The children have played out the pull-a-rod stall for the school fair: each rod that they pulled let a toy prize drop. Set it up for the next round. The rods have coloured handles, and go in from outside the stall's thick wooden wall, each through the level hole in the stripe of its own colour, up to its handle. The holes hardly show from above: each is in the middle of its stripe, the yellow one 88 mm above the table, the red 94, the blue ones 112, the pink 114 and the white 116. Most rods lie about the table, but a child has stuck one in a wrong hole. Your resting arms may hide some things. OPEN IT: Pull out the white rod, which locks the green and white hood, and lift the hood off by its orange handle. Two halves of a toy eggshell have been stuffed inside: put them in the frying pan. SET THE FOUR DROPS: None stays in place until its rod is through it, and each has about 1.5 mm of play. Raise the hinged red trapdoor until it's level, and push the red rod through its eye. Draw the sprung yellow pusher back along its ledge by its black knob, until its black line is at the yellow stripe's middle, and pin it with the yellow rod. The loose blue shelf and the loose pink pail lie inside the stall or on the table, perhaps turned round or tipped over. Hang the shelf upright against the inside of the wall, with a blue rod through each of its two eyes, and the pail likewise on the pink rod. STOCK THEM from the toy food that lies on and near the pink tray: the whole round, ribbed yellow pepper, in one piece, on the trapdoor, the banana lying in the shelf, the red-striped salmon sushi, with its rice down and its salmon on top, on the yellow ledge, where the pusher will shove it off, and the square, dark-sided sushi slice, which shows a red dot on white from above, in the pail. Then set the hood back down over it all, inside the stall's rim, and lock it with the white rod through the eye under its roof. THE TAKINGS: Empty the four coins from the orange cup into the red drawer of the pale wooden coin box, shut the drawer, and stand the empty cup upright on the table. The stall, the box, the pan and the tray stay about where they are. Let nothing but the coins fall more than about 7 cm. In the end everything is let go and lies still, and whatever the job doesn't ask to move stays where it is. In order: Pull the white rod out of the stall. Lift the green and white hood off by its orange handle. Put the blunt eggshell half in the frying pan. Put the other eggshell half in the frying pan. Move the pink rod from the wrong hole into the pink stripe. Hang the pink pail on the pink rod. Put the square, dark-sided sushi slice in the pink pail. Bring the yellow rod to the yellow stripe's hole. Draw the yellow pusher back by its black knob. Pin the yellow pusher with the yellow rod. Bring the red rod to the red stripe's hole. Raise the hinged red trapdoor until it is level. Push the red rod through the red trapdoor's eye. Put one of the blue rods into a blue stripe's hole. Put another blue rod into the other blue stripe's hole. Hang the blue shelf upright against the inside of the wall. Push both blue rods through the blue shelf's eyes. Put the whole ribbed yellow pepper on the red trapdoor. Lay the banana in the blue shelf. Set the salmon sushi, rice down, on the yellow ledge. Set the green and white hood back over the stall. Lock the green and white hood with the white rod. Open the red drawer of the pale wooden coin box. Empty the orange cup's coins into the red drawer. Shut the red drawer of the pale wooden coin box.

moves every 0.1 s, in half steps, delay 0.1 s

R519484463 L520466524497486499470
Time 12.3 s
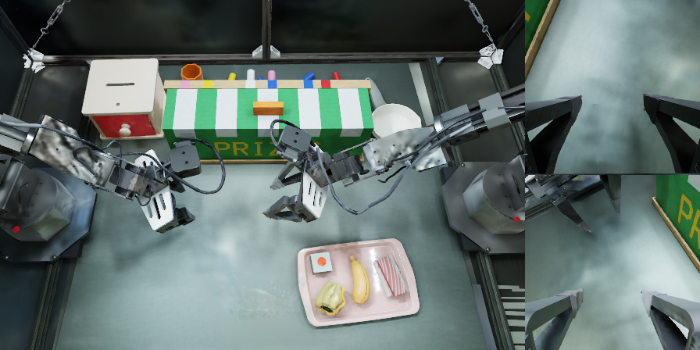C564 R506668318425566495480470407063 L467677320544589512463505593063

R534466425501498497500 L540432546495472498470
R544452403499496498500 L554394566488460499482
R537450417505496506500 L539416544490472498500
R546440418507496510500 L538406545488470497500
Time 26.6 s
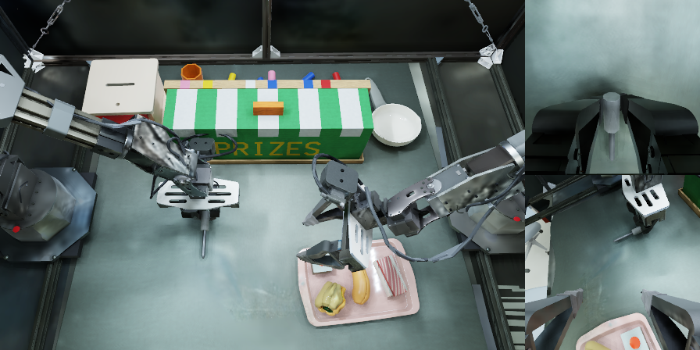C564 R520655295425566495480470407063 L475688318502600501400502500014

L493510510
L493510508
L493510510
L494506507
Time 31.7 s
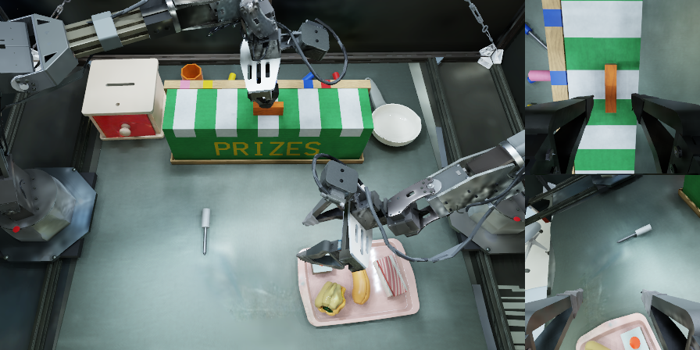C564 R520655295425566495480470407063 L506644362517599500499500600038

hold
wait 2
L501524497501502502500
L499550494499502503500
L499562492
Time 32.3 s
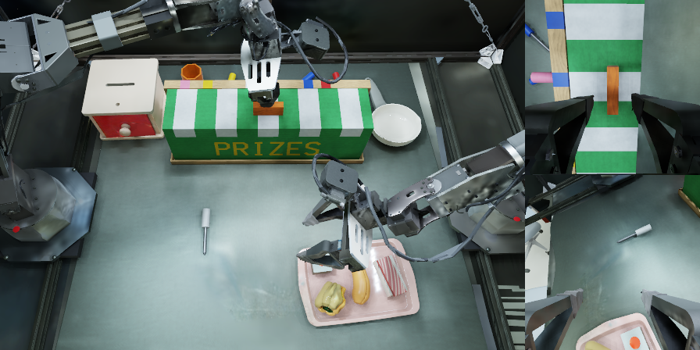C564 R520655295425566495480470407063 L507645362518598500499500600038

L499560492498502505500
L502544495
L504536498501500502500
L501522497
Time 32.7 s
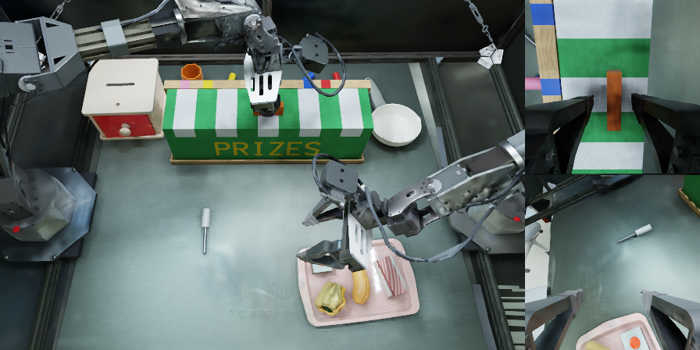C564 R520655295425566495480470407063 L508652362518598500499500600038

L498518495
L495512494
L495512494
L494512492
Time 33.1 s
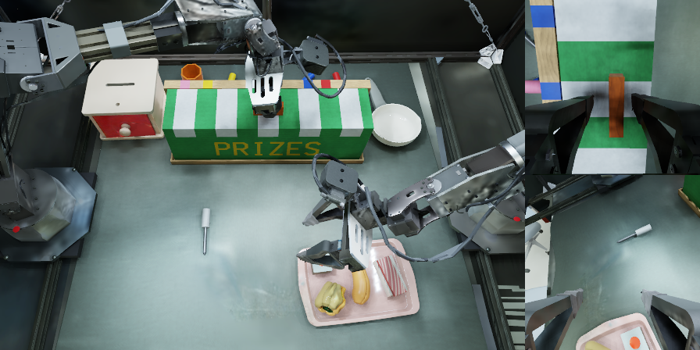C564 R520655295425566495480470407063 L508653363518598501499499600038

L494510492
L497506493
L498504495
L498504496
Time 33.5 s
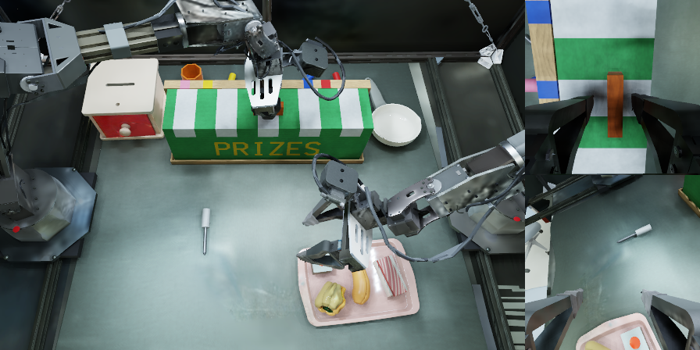C564 R520655295425566495480470407063 L508654362517599501499500600038

hold
hold
hold
L500500500500500500462
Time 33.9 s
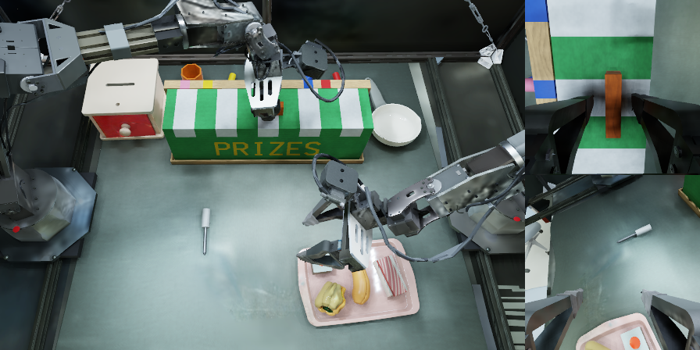C564 R520655295425566495480470407063 L508655362517599500499500600038

L502498499499500498462
L500498500500500500477
L501498502500500500488
L500500500500500500488
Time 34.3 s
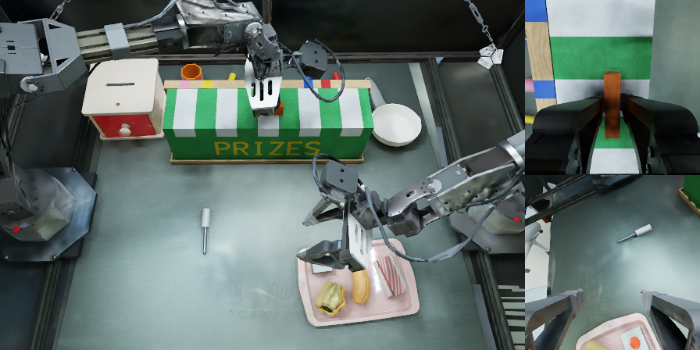C564 R520655295425566495480470407063 L508655362517599500499500600014

L500500500500500500488
R529498526500502500500 L504476500501500497490
R558496551 L508450499502500495490
R571498551 L508426490504502494490
R571504541 L508412479504502494490
R547506521 L505396478502502495490
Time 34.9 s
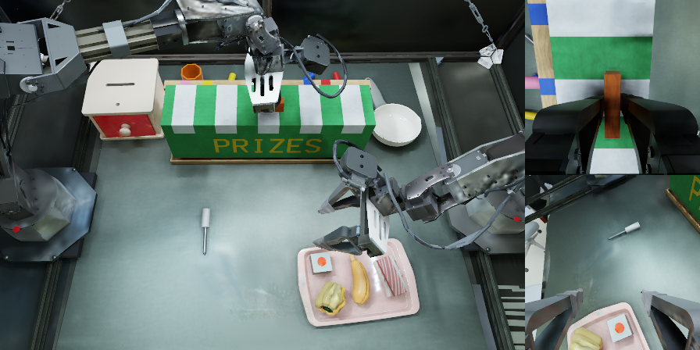C564 R527654300424565495480470407063 L508652362516599500499500600014

R524506509 L503384483502502495490
R510508507 L502380490
R507508506 L500384496
R506506504 L490402472499494498490
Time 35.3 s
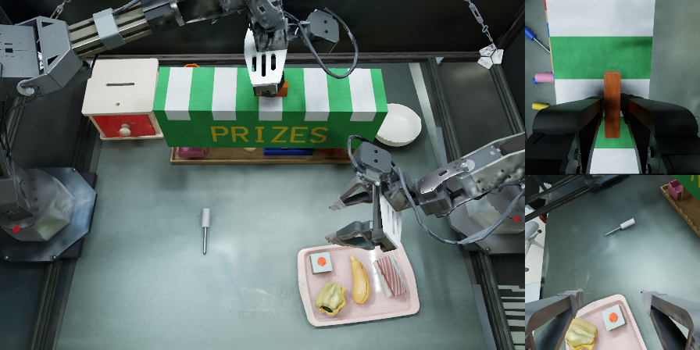C564 R532654302424565495480469407063 L508633359517599501500499600014

R506506504 L480422445496488502490
R503506503 L466468414495482509490
L452494397493478510490
L439514394494478511490
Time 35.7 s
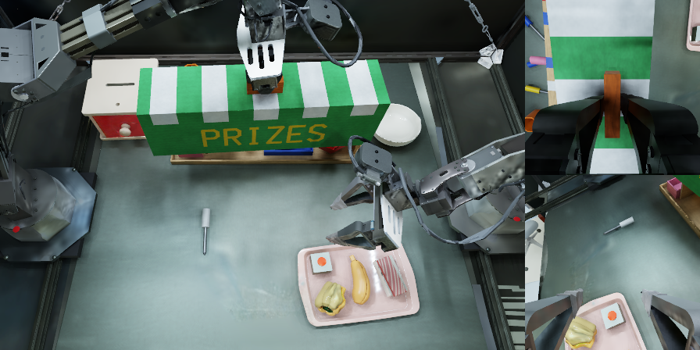C564 R533655302425565495479469407063 L506625351513599500492501600014

L432522401497478512490
L426526408499476512490
L423526412500478511490
L420524411502478514490
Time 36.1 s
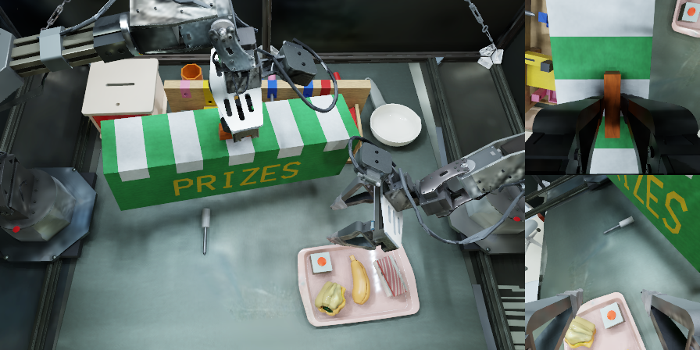C564 R533655303425566495480470407063 L493630330504600498474503596014

L421522408505478515490
L430508402508480518490
L434500398512480521490
L449490391515484519490
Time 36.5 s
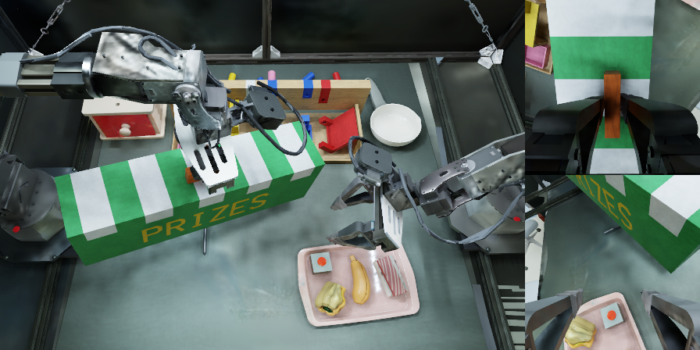C564 R533655303425565495480470407063 L482633316496600500461498592014

L463482387515488515490
L469492387515502504490
L472510390512512497490
L480528391503530483490
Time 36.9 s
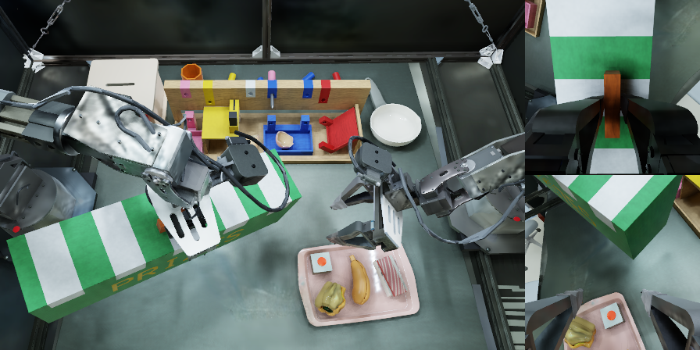C564 R533655303425565495480470407063 L474632296486599508454487588014

L485546393497544475490
L486548401492548468490
L485544408490550467490
L482538425490544474490
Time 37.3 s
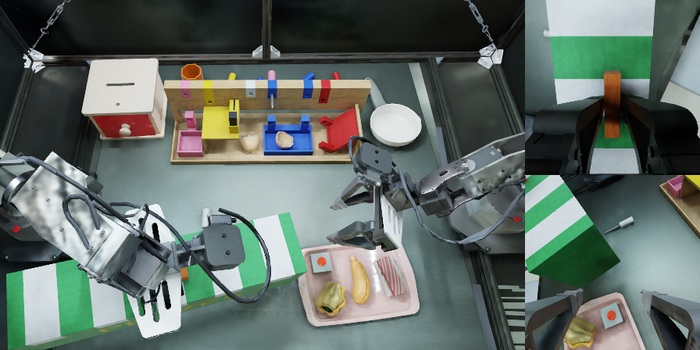C564 R533655303425565495480470407063 L470640273504600507477494597014

L483534438490538478490
L489542461494524487490
L495550478499516492490
L500550491500508496490
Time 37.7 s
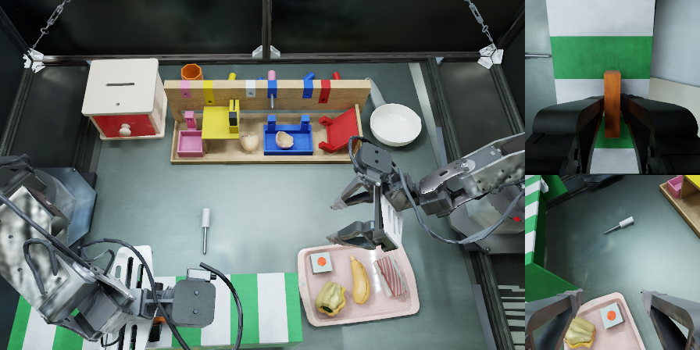C564 R533655303425565495480470407063 L467647262516599500497501600014

L502550499502502499490
L504544505
L506538508
L506524508
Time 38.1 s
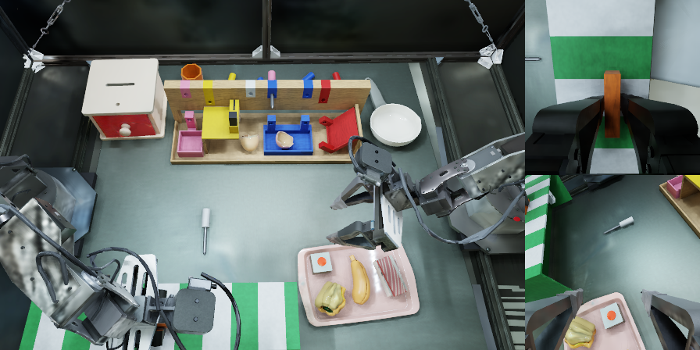C564 R533655303425565495480470407063 L467654262517599499499502600014

L505514506
L504510509
L506510508
L505508506
L506506508
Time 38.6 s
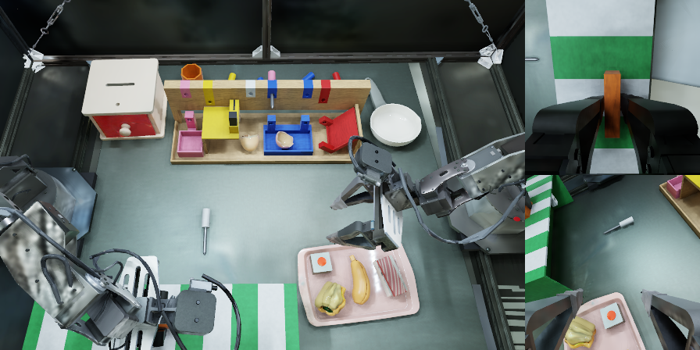C564 R533655303425565495480470407063 L467655262517599499499502600014

L502506505
L502504504
hold
hold
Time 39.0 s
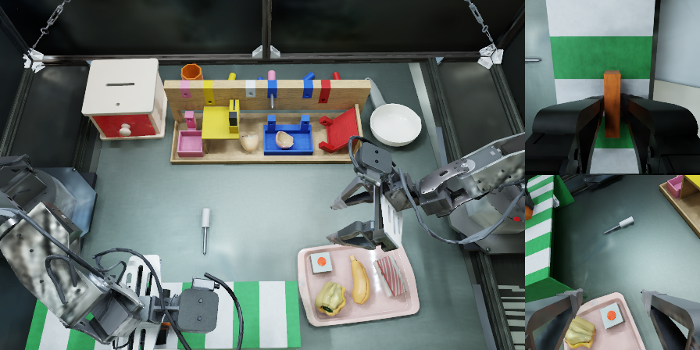C564 R533655303425565495480470407063 L467656263516599500499501600014

L501500502500500500522
L500500500500500500522
L500500500500500500517
hold
hold
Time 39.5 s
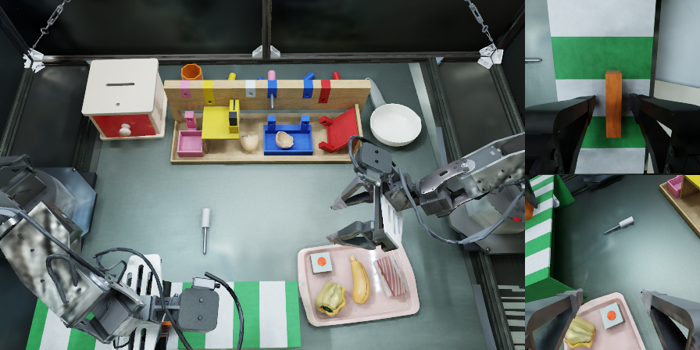C564 R533655303425565495480470407063 L468656263517599500498500600034

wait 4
L502472495497500499500
L504442494496502495500
L503434497497500497500
L500440500500498500500
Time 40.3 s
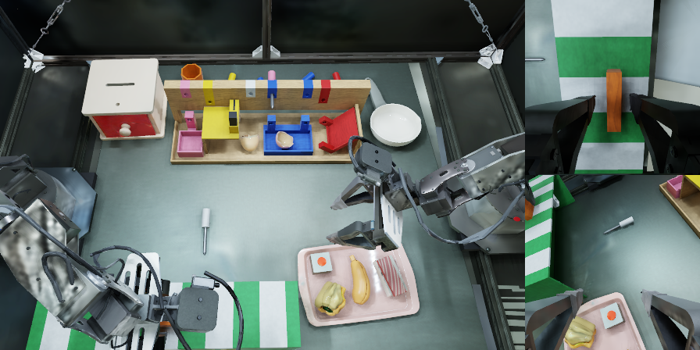C564 R533655303425565495480470407063 L467653263516599500499500600034

L499460498
L501474497
L502482495
L504486494
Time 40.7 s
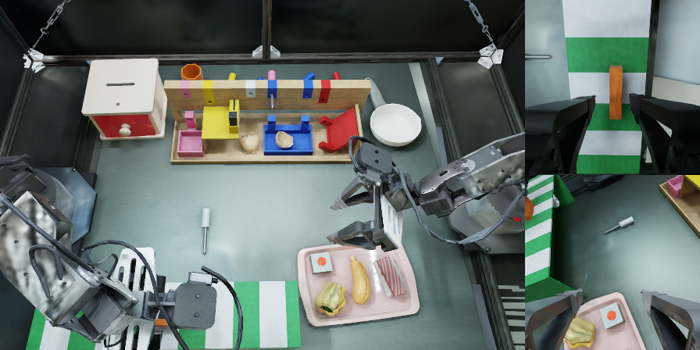C564 R533655303425565495480470407063 L467648263515599502498499600034

L504484494
L502486495
L503488497
L503490497
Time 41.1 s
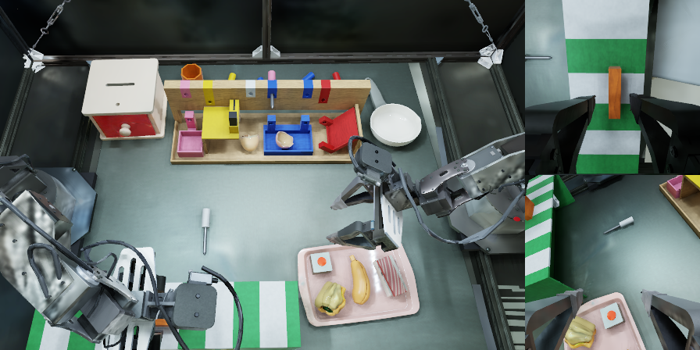C564 R533655303425565495480470407063 L467647263515599501498499600034

L499494498
hold
hold
hold
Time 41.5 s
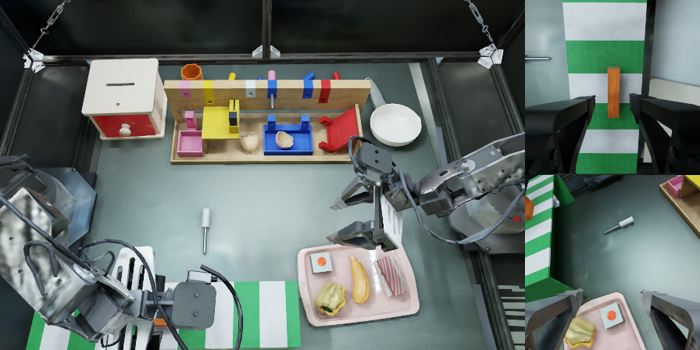C564 R533655303425565495480470407063 L467646263516599500498500600034

hold
R474500529500516496492
R447500557500534489492
R429502591497556484495
R425504611496566482500
R432512622494572476500
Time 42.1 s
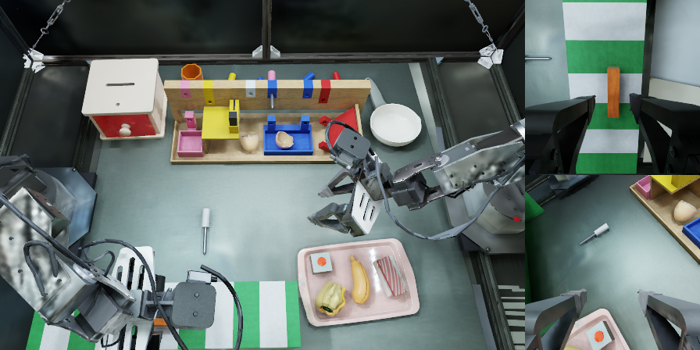C564 R525658314431572512456472414056 L467646263516599500498500600034

R441520627493574475500
R456528627490576472500
R468534624489576470500
R483528600488564473500
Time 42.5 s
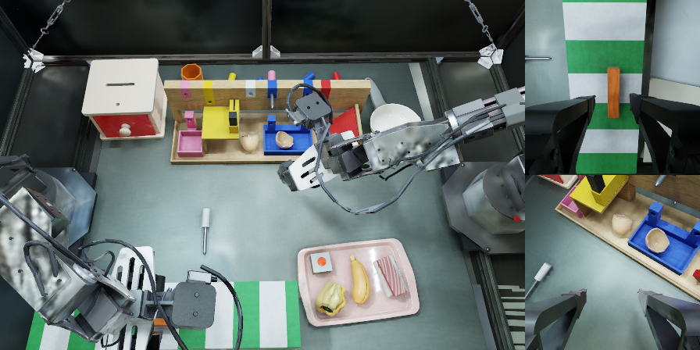C564 R517663333453582533423479440056 L467646263516599500498500600034

R495520577488550479500
R496504541493526490500
R494492516497510499500
R489484500
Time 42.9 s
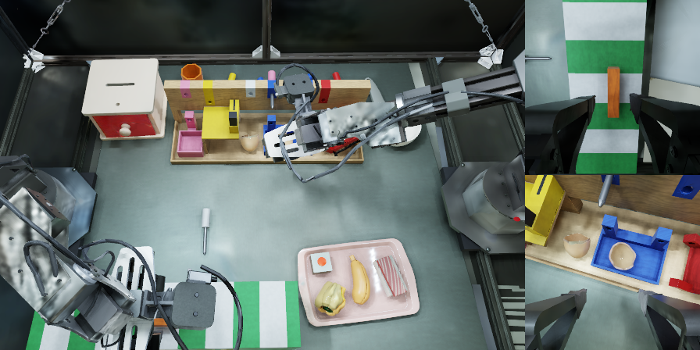C564 R517670349479590539405491470056 L467646263516599500498500600034

R488482499
R489482500
R491482500
R493486499
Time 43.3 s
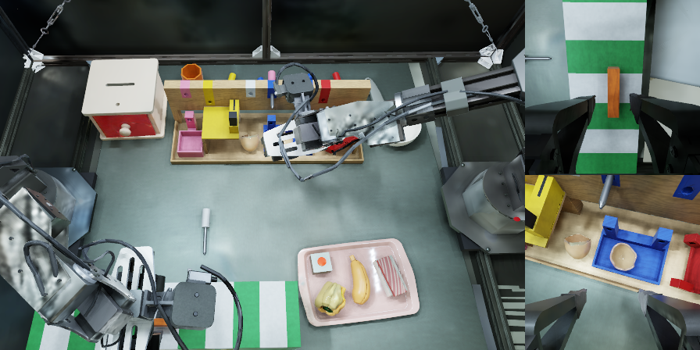C564 R517669349479590539405490471056 L467646263516599500498500600034

R496488500
R497492497
R497492499
R497492497
R497492499
R499494498
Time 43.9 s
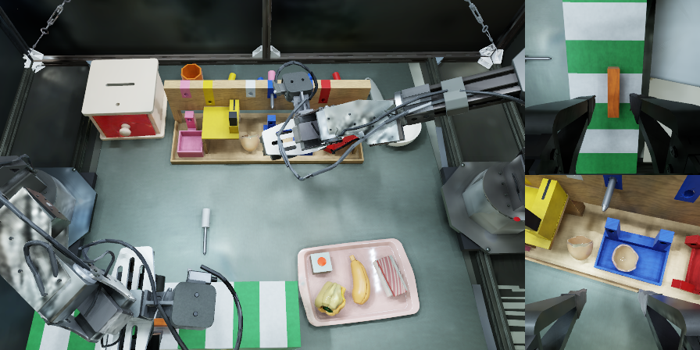C564 R516668349478590539405490471056 L467646263516599500498500600034

R499496498
hold
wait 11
R501518526493520490500
R500534553487538482500
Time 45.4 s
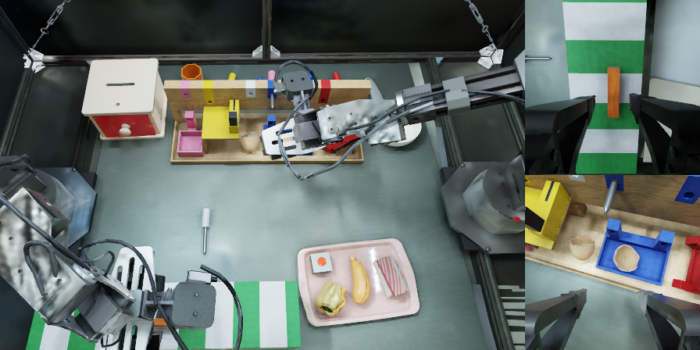C564 R515667349478590539405489471056 L467646263516599500498500600034

R506560567486544478500
R511570568487540480500
R514576546491524484500
R518578529495510489500
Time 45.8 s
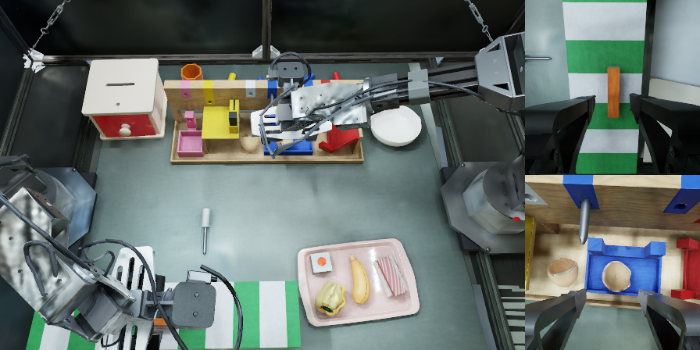C564 R515673358493593536400496491056 L467646263516599500498500600034

R508566518498504495500
R503554516497504499500
R508542514
R514530511498504495500
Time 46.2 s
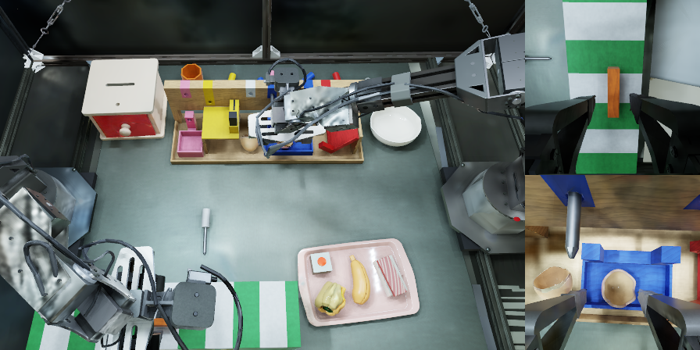C564 R514681361495594534400497494056 L467646263516599500498500600034

R517526508499504494500
R515524504499502494500
R515524504499502494500
R515522504498504495500
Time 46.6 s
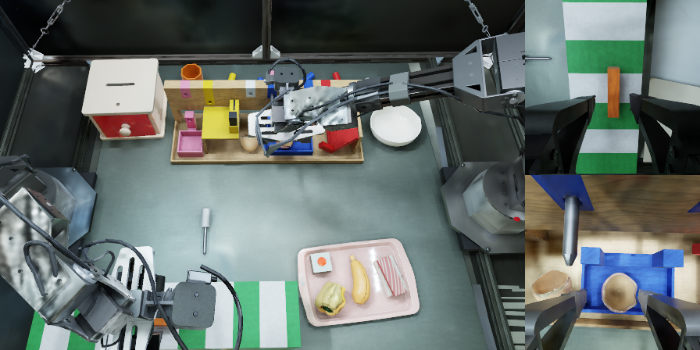C564 R514682362495594534400497494056 L467646263516599500498500600034

R514520502498504495500
R511512504
R506508499
hold
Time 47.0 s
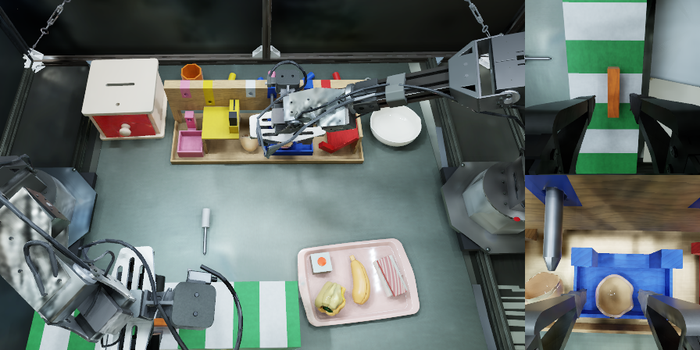C564 R515684362497594534400499496056 L467646263516599500498500600034

hold
hold
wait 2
R501500502500498500495
R501500502500500500495
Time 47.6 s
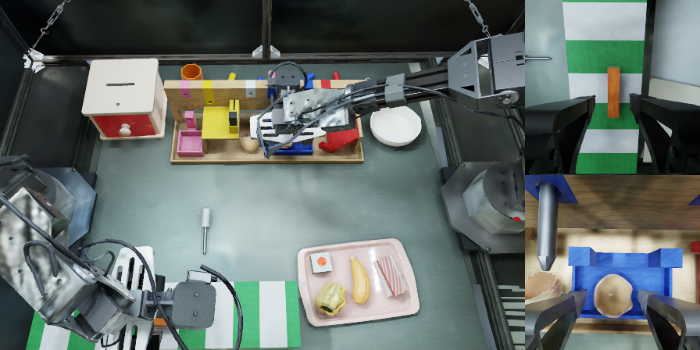C564 R516685362498594534400499496055 L467646263516599500498500600034

R500498500500500500494
R500498500500498500494
R498498501501498502494
R500498500500500500494
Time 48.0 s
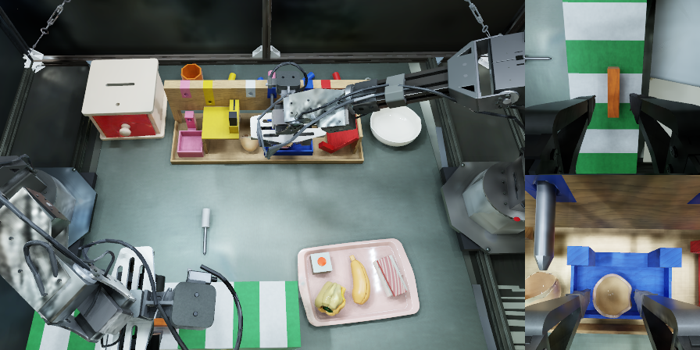C564 R516685362498594533400499496046 L467646263516599500498500600034

R501498502500500500494
R498496501500500500494
R498496501501500502494
R498498501500500500494
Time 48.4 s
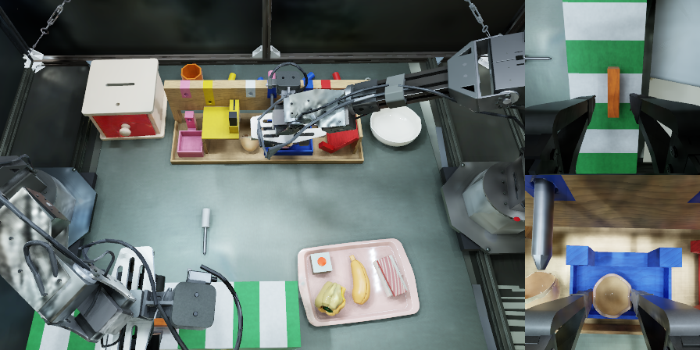C564 R516685362498594533400499496039 L467646263516599500498500600034

R500498500500500500495
R498496501501500502495
R492464501502500504507
R486434502501498506500
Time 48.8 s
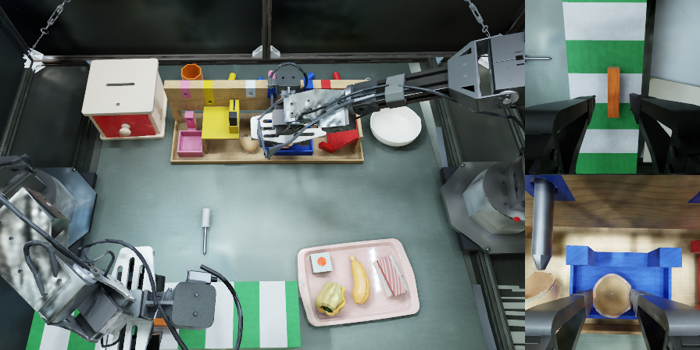C564 R516685362498594533400500496039 L467646263516599500498500600034

R508412490497526512500
R537408479495554518500
R572422481493582519500
R598438484492596517500
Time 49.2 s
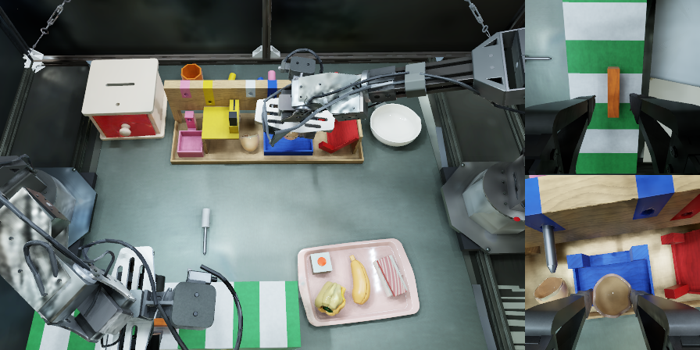C564 R520673361499595532402493518039 L467646263516599500498500600034

R618448500492598512500
R633454513494594507500
R642460518495590504500
R644466512496584502500
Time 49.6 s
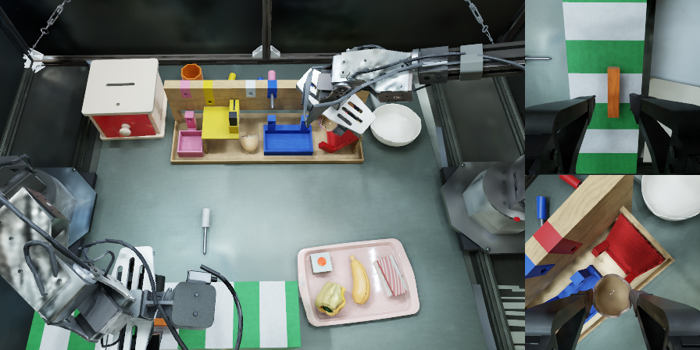C564 R541663361509596526431487571039 L467646263516599500498500600034

R645480510497580497500
R646492509496580495500
R641522520493570490500
R633544532490560487500
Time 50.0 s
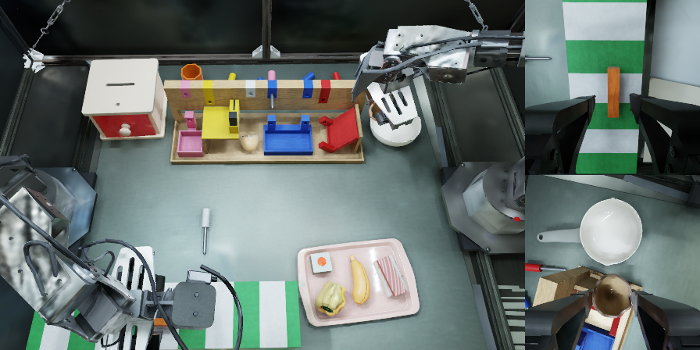C564 R566659364520596518474488596039 L467646263516599500498500600034

R613572546486538484500
R594590554484520483500
R565592537485508485500
R541580519487504491500
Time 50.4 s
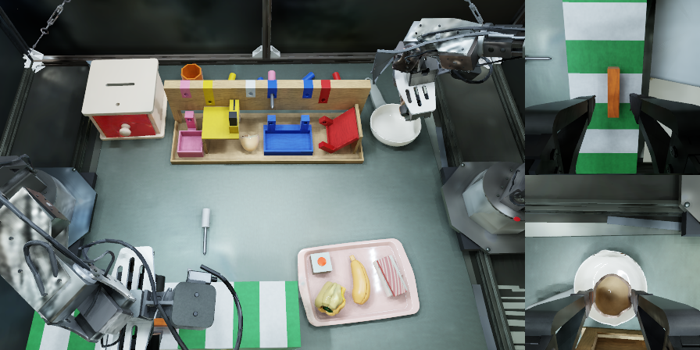C564 R584670373529595506495495600039 L467646263516599500498500600034

R521570504493500494500
R514564496496502495500
R508554494496502495500
R507546492496502495500
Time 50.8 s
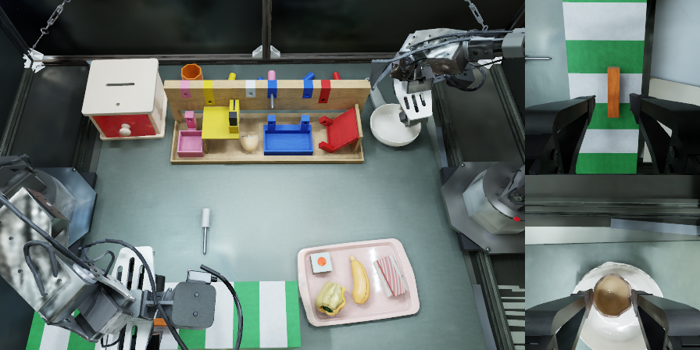C564 R587680375530595504496498600039 L467646263516599500498500600035

R509534491496502495500
R510522493496500495500
R509516491496500495500
R510514493495502494500
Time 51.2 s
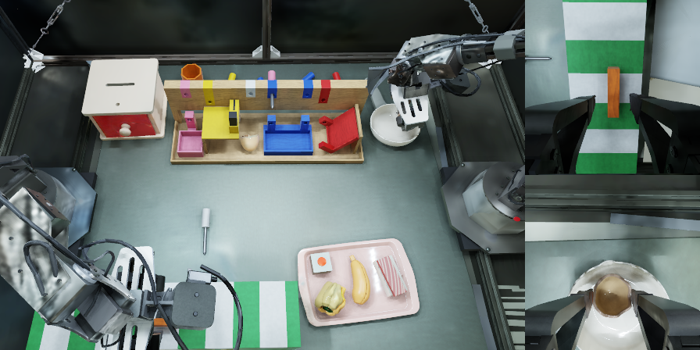C564 R587683375530595503496498600039 L467646263516599500498500600035

R511514491495502494500
R510512493496500495500
R506508495
R505506496
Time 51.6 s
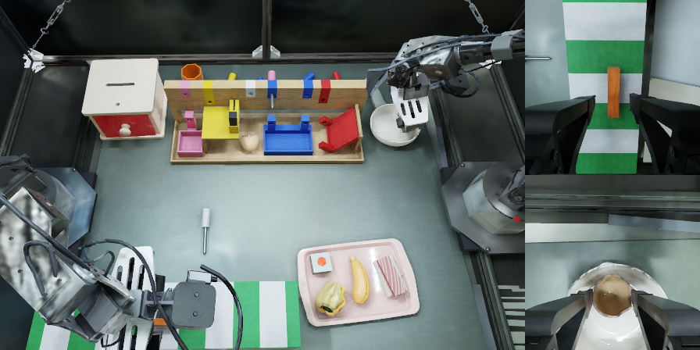C564 R587684375532595502496499600039 L467646263516599500498500600035

R504504498
R501502497
hold
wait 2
R500500500500500500514
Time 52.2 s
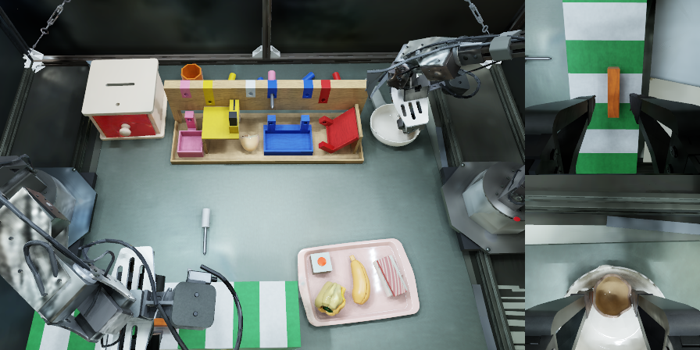C564 R588685374532595502496500600039 L467646263516599500498500600035

R499500498500500500509
hold
hold
hold
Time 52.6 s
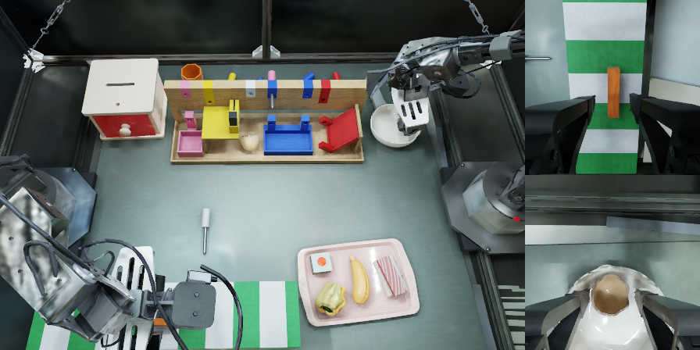C564 R588685374532595501496500600048 L467646263516599500498500600035

hold
hold
hold
R494470505503500503500
R489440509504500505500
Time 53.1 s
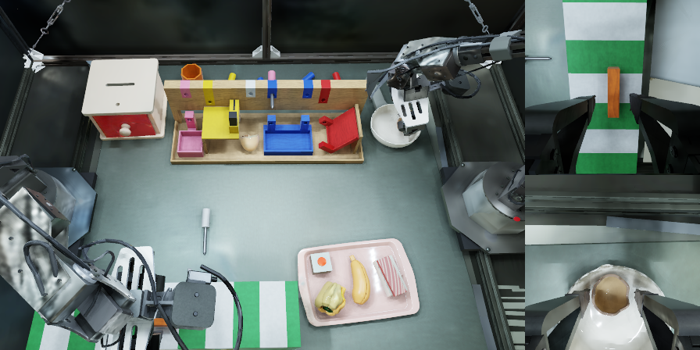C564 R588684374533595501496500600048 L467646263516599500498500600035

R474414496504482505500
R464402483504464500500
R443402460506430493500
R430406446507406486500
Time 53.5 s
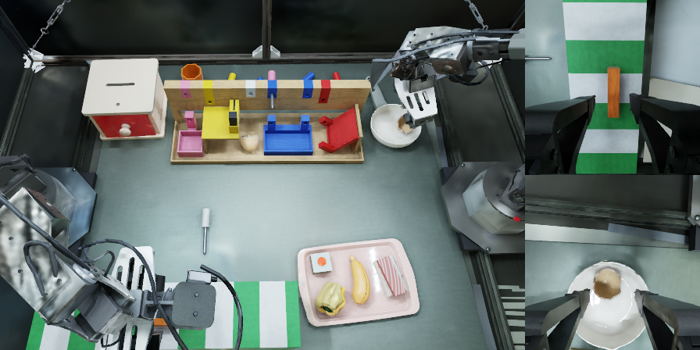C564 R586673372534594506483500599048 L467646263516599500498500600035

R410420446513394479500
R400432453516394473500
R375448460524400470500
R355462466530406469500
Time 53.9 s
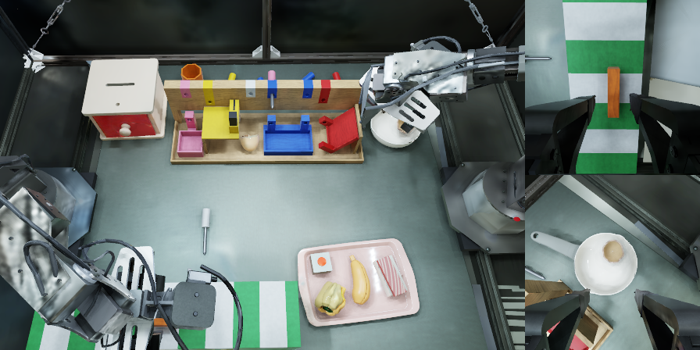C564 R571661362536587533428503570048 L467646263516599500498500600035

R343480467531416475500
R338492467528422483500
R336504473521430488500
R336514477517432490500
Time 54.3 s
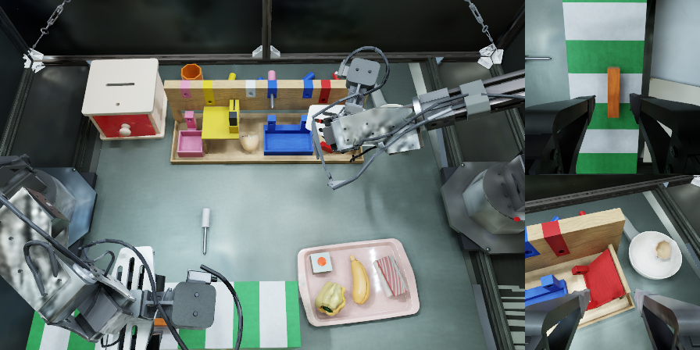C564 R546659356525574562404510526048 L467646263516599500498500600035

R339524482514436492500
R339530487510438493500
R372528498508452494500
R403526508506464495500
